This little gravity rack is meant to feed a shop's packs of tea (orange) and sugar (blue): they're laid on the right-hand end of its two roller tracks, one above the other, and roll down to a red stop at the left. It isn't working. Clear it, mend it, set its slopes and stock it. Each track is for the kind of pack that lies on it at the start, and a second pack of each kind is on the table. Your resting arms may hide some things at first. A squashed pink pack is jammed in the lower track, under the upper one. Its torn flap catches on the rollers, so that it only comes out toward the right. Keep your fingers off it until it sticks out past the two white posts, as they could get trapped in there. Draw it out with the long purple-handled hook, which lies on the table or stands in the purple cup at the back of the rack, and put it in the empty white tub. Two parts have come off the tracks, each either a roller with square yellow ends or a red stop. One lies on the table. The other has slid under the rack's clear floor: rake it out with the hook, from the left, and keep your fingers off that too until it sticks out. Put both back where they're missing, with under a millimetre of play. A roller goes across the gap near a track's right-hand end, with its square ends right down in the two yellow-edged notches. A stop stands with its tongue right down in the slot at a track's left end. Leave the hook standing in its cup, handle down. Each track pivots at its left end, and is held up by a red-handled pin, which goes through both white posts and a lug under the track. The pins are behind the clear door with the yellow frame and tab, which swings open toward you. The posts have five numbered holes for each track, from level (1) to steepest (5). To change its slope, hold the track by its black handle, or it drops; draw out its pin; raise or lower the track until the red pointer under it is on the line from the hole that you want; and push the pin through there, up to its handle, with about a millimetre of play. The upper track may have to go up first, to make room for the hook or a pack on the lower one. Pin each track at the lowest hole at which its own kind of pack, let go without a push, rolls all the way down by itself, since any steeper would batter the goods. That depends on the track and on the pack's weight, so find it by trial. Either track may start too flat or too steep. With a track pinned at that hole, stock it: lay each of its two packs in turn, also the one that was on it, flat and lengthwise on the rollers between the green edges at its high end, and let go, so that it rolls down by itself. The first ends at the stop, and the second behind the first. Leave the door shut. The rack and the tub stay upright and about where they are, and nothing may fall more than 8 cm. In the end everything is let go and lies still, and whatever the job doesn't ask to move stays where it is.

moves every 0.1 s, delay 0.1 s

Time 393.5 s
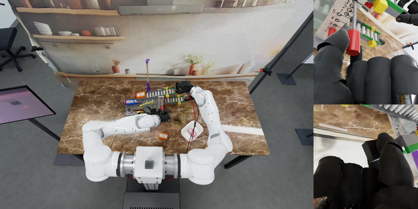C558 R544758443420560497504501400009e595734331 L516770408488542590597526502015e412731349

L500501504
L500501507
L500500508
L500499507
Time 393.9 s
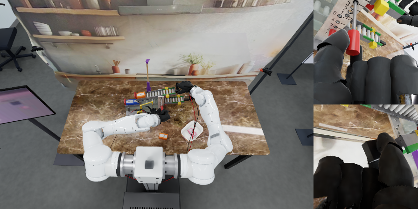C558 R544758443420560497504501400009e595734331 L515770410487542590597526502015e412731350

L500499508
L500498508
L500498506
L501499503
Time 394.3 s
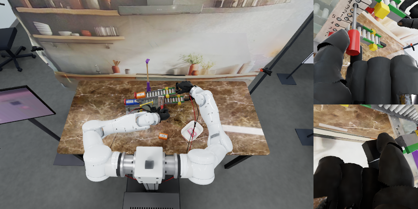C558 R544758443420560497504501400009e595734331 L515770412487542590597526501015e412730351

L501499502
hold
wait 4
R501501500500500501494 L500499509
L499498517500499500490
